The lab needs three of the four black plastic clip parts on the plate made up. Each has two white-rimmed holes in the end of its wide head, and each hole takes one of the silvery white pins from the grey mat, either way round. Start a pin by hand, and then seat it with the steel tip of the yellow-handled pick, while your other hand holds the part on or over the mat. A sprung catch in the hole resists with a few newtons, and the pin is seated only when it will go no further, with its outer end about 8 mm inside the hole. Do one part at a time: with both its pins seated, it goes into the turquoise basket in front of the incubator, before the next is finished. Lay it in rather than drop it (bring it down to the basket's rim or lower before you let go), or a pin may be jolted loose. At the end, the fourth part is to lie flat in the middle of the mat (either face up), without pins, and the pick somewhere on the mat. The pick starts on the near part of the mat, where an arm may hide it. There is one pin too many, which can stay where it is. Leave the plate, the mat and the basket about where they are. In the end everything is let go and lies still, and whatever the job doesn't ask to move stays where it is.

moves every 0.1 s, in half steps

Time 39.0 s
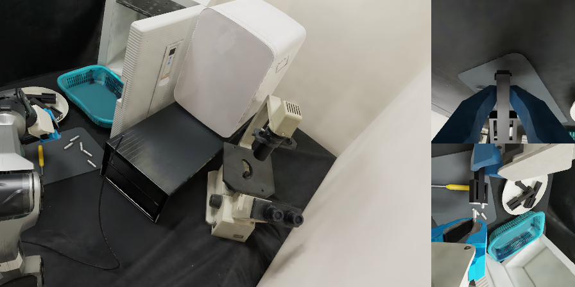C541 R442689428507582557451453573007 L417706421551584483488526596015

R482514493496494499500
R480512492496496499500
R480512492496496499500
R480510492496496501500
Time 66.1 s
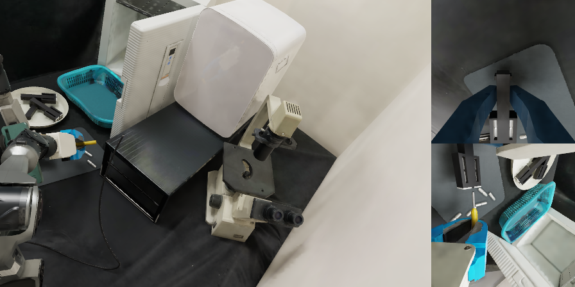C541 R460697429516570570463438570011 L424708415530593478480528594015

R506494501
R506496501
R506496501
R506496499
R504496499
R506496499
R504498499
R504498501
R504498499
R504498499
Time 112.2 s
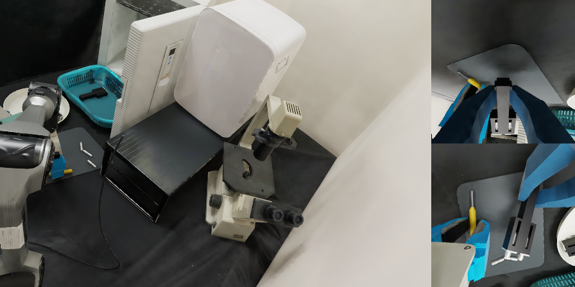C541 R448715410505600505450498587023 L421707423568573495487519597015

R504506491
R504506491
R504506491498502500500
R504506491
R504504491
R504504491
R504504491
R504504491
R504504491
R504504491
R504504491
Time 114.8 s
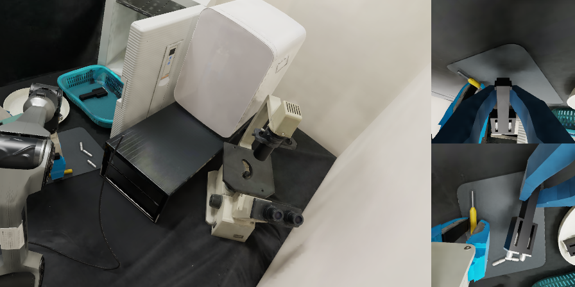C541 R448716410504600505451498587020 L421707423568573495487519597015

R502502498498500500492
R500500500500500500492
R498500502500500500493
R497500505502500500495
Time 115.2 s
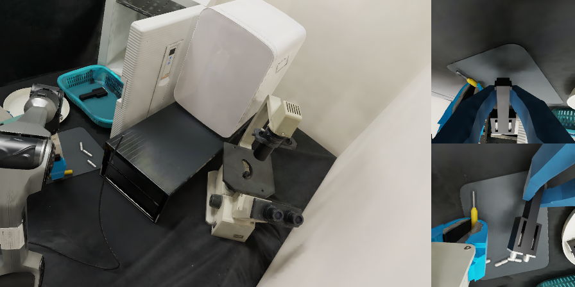C541 R449716409504600503452499587011 L421707423568573495487519597015

R495500507502498500495
R495500507502498500495
R495498507502498500495
R493498507502498500506
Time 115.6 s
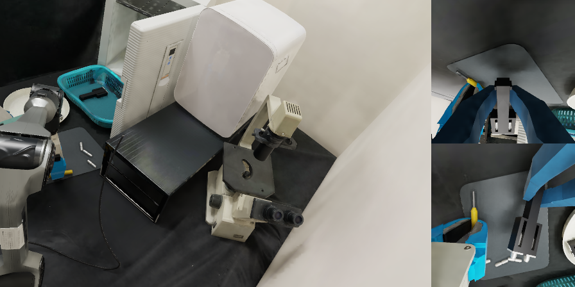C541 R449716409504600503452499587011 L421707423568573495487519597015

R493498507
R496476509504498501500
R500454510
R526434532527516501500 L500498500495504507500
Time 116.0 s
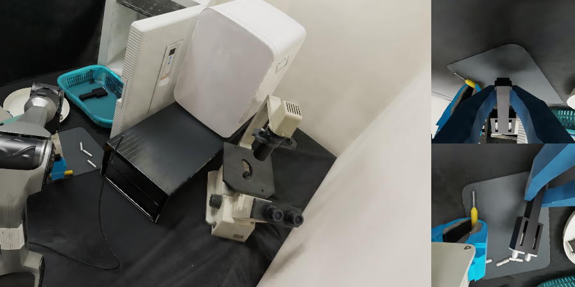C541 R450714408504600503452500588011 L421707423568573495487519597015

R552418559551532500500 L500494502492508514500
R567422577576548504500 L500492500486514531500
R574432588591552507500 L495496493479520551500
R577438595585544510500 L489508494481518559500
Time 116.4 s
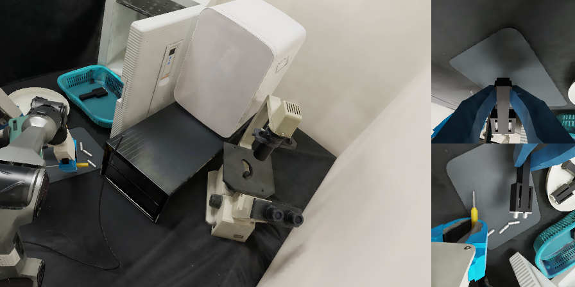C541 R461706414508593535476468592011 L424703424555582486491523597015

R577436604578534512500 L484520493485512562500
R538454584552518506500 L482532493492506544500
R499474557533506504500 L483538495495502525500
R484480536518500501500 L485530497498500513500
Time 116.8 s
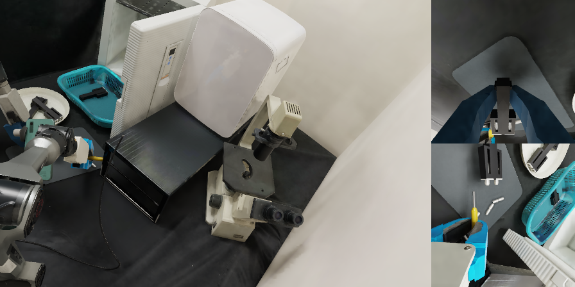C541 R468705423510583554489447584011 L423706423537591480489526596015

R485480527512498500500 L489520498499500506500
R486476525510496498500 L489516498
R489476527510496498500 L489514498
R488476525510496498500 L492512500
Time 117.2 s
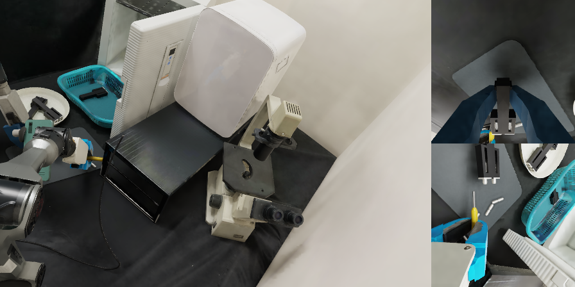C541 R468705423511583555490446583011 L422707423536591479489526596015

R488476525510494498500 L492512500
R488478525508494500500 L492512500
R488478525508494500500 L492512500
R488476525508496500500 L492512500
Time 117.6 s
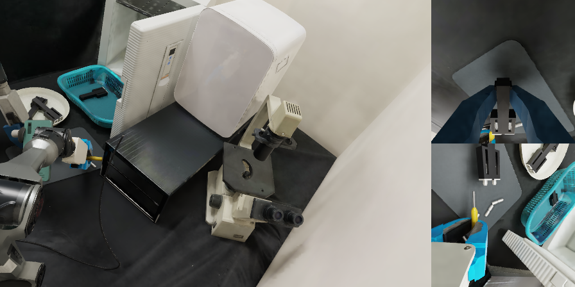C541 R467705423510583555489446583011 L422707423536591479489526596015

R490476524508496500500 L492512500
R490476524510496498500 L494510499
R490476524510496498500 L496506501
R492476524508498500500 L498504500
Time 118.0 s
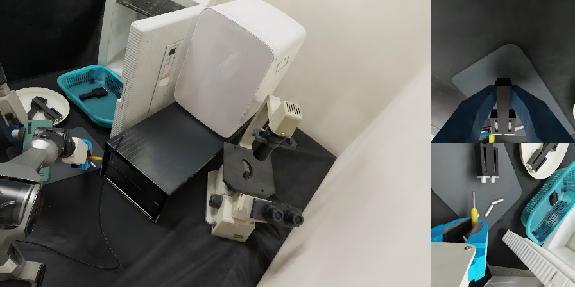C541 R467705423511583555489446583011 L421708423535591479489526596015

R492476524508496500500
R490476524508496499500
R490476524508496499500
R490476524508498500500
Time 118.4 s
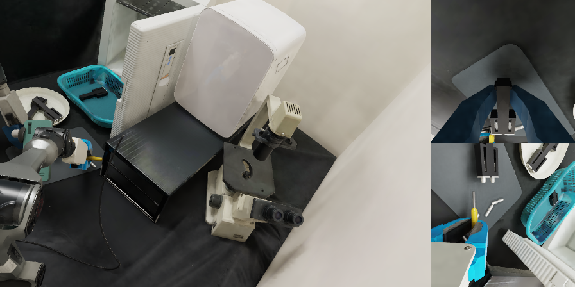C541 R467705423510583555489446583011 L421708423535591479489526596015

R492476524508496500500
R492476524508496499500
R490476524508496499500
R490476524508496500500
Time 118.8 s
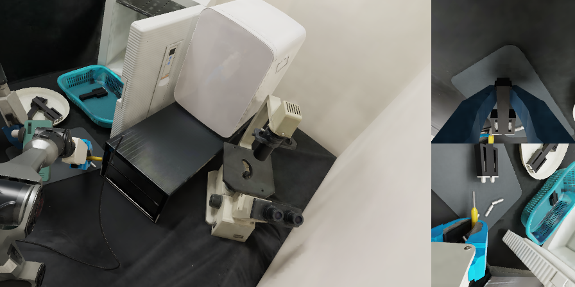C541 R467705423510583555489446583011 L421708423534592479489526596015

R492476524508496500500
R492482522506498499500
R494488520504500499500
R493480526506500501500
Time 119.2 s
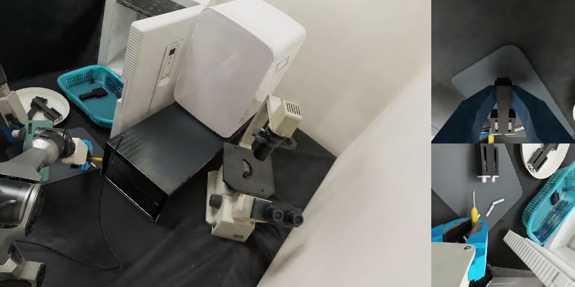C541 R467706423511583555490446584011 L421708423534592479489526596015

R490468532508496500500
R482462534510494500500
R476464533510492500500
R475468529510492500500
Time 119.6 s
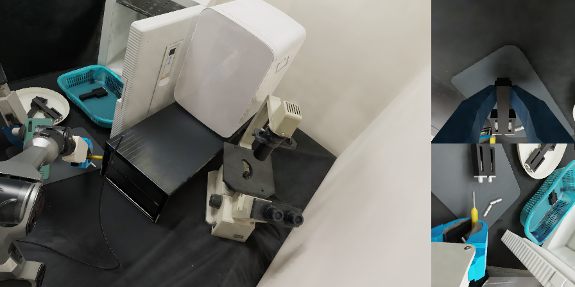C541 R467705424510583555489446583011 L421708423534592479489526596015

R472472526508492500500
R470474526508492499500
R470474526508490499500
R470476524508492500500
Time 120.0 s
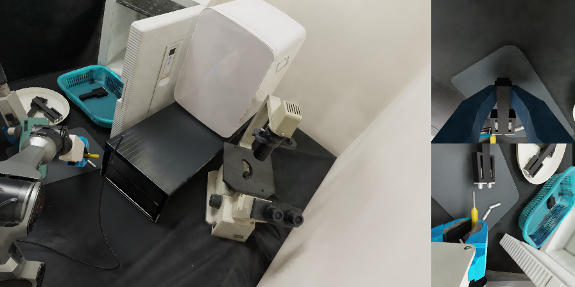C541 R464705424509583556488445583011 L421708423534592479489526596015

R478476524508492499500
R482476524508494500500
R486476523508494500500
R486476523508494499500
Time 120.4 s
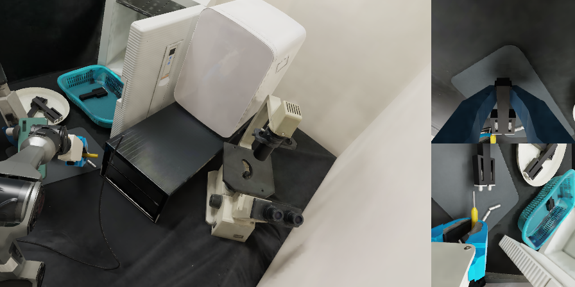C541 R463705424508583556486445583011 L421708423534592479489526596015

R486476523508496499500
R488476523508496500500
R488476523508496500500
R488476523508496500500
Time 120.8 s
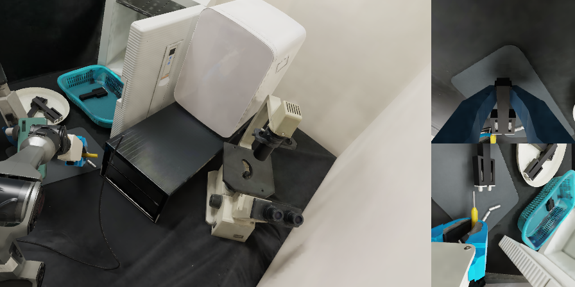C541 R463705424508583556486445583011 L421708423534592479489526596015

R488476523508496500500
R488476523508496500500
R488476523508496500500
R488476523508496500500
R488476523508496500500
R490478522508496500500
R492480520506498499500
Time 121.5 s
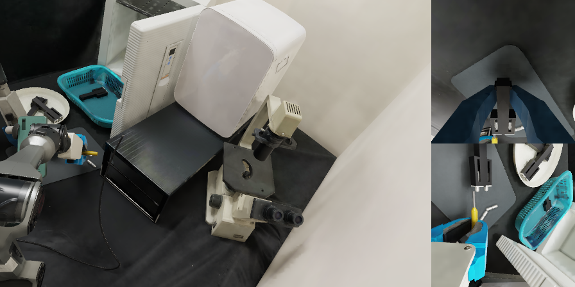C541 R462703426508582557486444582011 L421708423534592479489526596015

R494488513
R495492507
R495492507
R495494507
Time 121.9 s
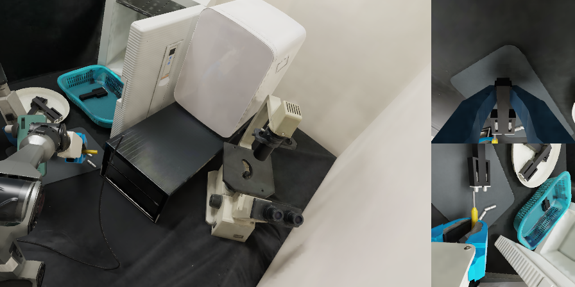C541 R462703426508581558485444581011 L421708423534592480489526596015

R495492507
R497492507
R497494507
R497494507
R495494507
R497494507
R497494507
R509494504502502500500
R519496505502504500500
R519496505
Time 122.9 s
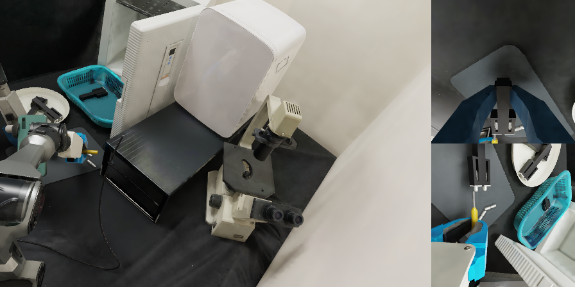C541 R463703426508581558486444581011 L421708423534592480489526596015

R516494507
R512494510502504502500
R502494510502502502500
R493496507502500500500
